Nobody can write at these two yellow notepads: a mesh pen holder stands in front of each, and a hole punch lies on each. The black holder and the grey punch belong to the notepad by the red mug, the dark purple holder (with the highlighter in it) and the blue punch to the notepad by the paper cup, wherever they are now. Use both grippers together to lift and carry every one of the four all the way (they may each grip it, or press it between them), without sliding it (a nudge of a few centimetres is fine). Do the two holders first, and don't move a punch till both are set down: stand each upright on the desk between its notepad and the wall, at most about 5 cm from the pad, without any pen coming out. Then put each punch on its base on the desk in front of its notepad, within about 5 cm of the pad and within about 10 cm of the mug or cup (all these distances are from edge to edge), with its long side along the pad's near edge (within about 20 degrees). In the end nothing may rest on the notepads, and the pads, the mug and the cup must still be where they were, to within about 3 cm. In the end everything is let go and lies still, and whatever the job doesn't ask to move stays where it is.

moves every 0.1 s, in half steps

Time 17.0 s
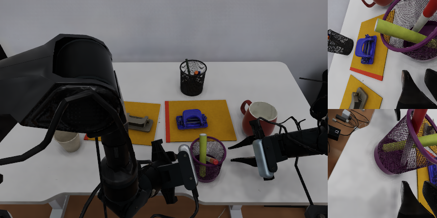C546 R542637341426562526482444581024 L511637335550558564525562425025

R458504502511498506500 L546504507504504494500
R461496501509498505500 L539500506
R474492500 L522500502
R481492495 L513502499
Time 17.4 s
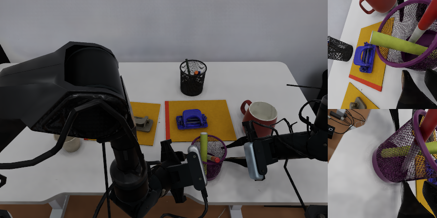C546 R539638343426561530483441579024 L515637336551556565524563426025

R483480490500498504500 L508486499
R483470490499496507500 L508472499
R483454490499496507500 L508456499
R484444492500496506500 L510440498
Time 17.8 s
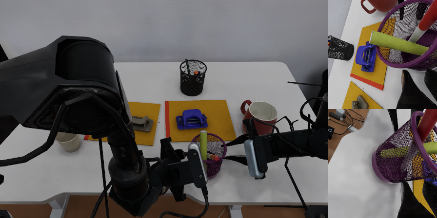C546 R538635343426561530484441579024 L515635336550557565524562426025

R485442489500494504500 L510438498
R484446487500494504500 L510442498
R484464487500494504500 L509458496
R483478485498494505500 L509472496
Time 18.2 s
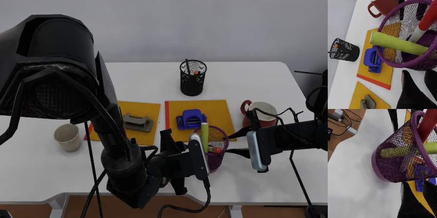C546 R538629343427560531485441579024 L515628337550557565524562426025

R483486485500492504500 L511482495
R486488486500492504500 L511484495
R486488486500492504500 L511484495
R486488486500492504500 L512486497
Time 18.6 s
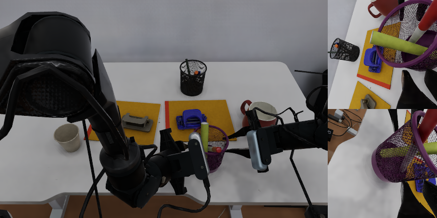C546 R538628343426560531485441579024 L515628336550558564524562425025

R487490488500494504500 L510488498
R487492490500494504500 L510490498
R489494489500496504500 L510492498
R490494491 L511492500
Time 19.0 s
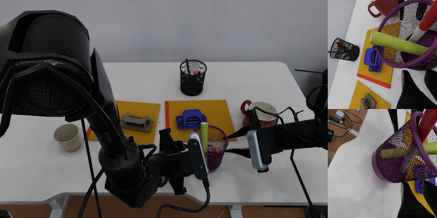C546 R538628342426560530484441579024 L514628336550558564524562425025

R491494493 L511492500
R491494495 L511492500
R491494495 L511492500
R491496495 L512490502
R491496495 L512490502
R492496497 L511492500
R492496497 L511490500
R491496495 L511490500
R492496497 L511490500
R492496497 L512490502
R492496497 L513490501
R486486508 L503480514
R478474520 L495470526503504497500
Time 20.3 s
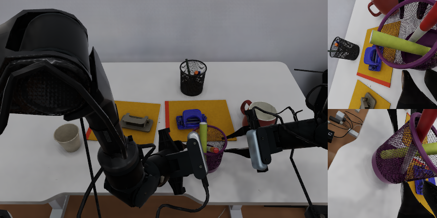C546 R537627342426560529484441579024 L514628336550558564524562425024

R462462546502504504500 L480458551503508497500
R454456566503506503500 L470450570506512498500
R443456588503510501500 L460450592505514496500
R438460601501512502500 L454450603507516495500
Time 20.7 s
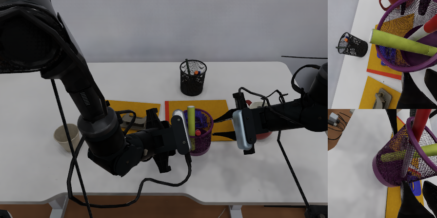C546 R529620352425559531486441579024 L505622348551560562521561424024

R433470612501514502500 L450460609507516495500
R430480615501516502500 L449466612507516495500
R428488616501516502500 L447474613506516493500
R430492619501518502500 L446480615504516494500
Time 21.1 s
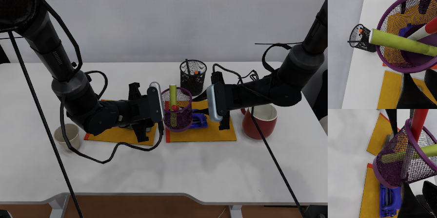C546 R518617369427559535491441580024 L494619367555560558516561422024

R430496619501518502500 L446484615504516494500
R430498619501518502500 L447488614504516494500
R429500618500518500500 L446492611504516494500
R427502616498516501500 L443494610502516495500
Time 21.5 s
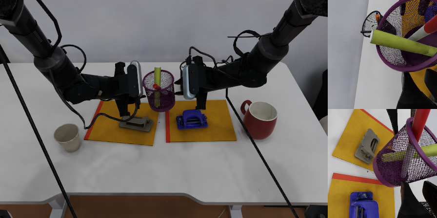C546 R507617387430559541497440580024 L483619387560559554510562422024

R426504615499516503500 L443498608500516494500
R425504613499516503500 L442506606498514494500
R424510609502514504500 L444516601498514494500
R422510610502514504500 L444526596495512493500
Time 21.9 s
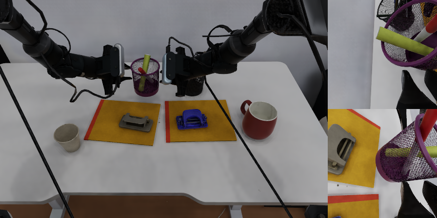C546 R497620402434560545501442581024 L473618405564557552504565424024

R427516601502514506500 L452540582493512494500
R433518594502514506500 L457550569491512493500
R446524580502512506500 L470562549489510494500
R457526569503512507500 L479572534489508494500
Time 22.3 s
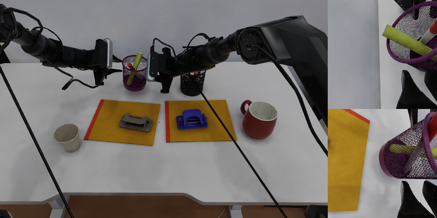C546 R487629416437562547504442581024 L462624422567556549499566425024

R472528548503508507500 L495576513489504494500
R482526535504508509500 L504576498490502491500
R487514527506506508500 L510566487490500491500
R489502526506506508500 L511556485491500493500
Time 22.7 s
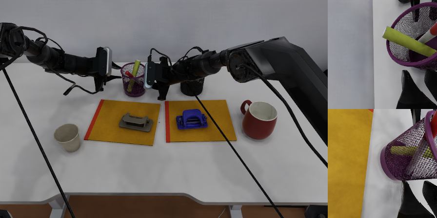C546 R485639418438562547505443582024 L461633424568557546498565424024

R494486526506506508500 L506542489493498492500
R500480526506506508500 L502534488493498492500
R504478524506506508500 L499534487491498493500
R508480525504506509500 L495532487491498495500
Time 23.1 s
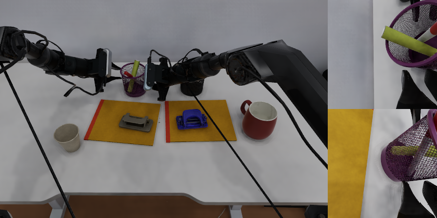C546 R485640419438562548504442581024 L460634425569556547498566425024

R512480525504506509500 L491534489490498496500
R517482525502508510500 L488534487490498496500
R525478520503508507500 L476530484490496496500
R537474515503508507500 L466526479490494496500
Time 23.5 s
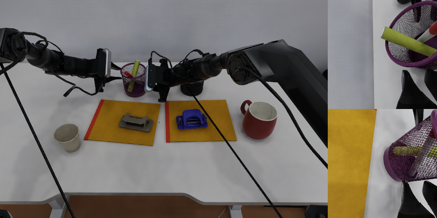C546 R485640418436562546503442581024 L461634425570555545497566425024

R539462512503510507500 L461518473490494497500
R538448515504512509500 L459508467491494499500
R535450527506514508500 L461508479493492499500
R530458535506514508500 L469512489493492499500
